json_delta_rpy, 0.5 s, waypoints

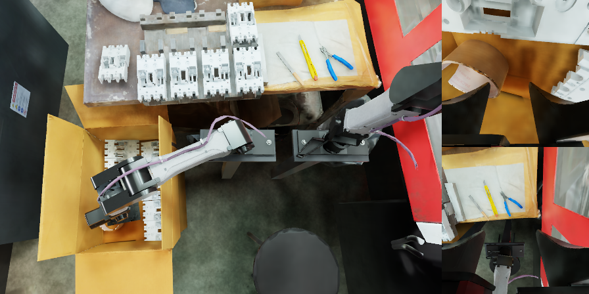R 274 -187 306, 46 0 -89, 0 -100 0, 87. L -229 555 -292, -4 22 -97, 17 -96 -23, 64. Camera -187 218 795, 22 -3 -98, -1 -100 3

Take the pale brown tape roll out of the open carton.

{"right": {"position": {"x": 0.1, "y": 0.0, "z": 0.1}}, "left": {"position": {"x": -2.3, "y": 0.5, "z": -9.5}, "rotation": {"roll": 0.4, "pitch": -0.3, "yaw": 0.0}, "grip": 0.74}}
